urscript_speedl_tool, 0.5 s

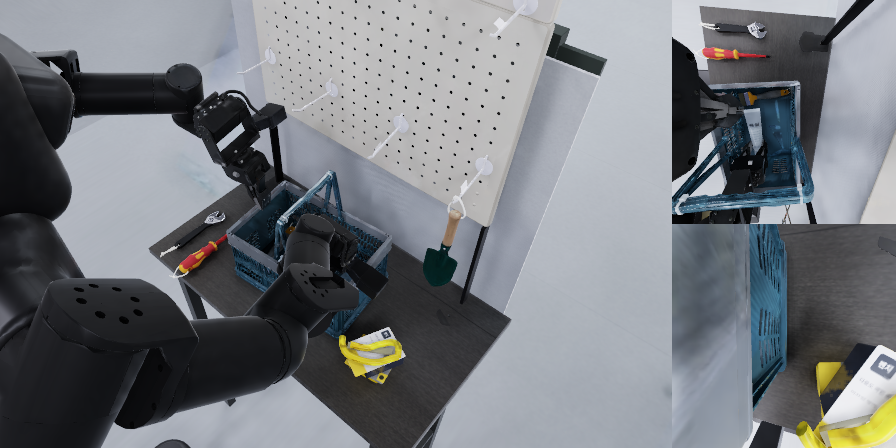R -30 973 665, -11 99 5, -60 -3 -80, 37. L -156 809 780, 26 96 -7, 76 -24 -60, 0. Camera 1013, 0 75 66, 100 0 0

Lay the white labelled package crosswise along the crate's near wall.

speedl(in_tool([0.001, 0.003, 0.005, 0.00, 0.00, 0.02]), a=5) # right
rq_move(255) # right
speedl(in_tool([0.000, 0.000, 0.000, 0.00, 0.00, 0.00]), a=5) # left
rq_move(255) # left
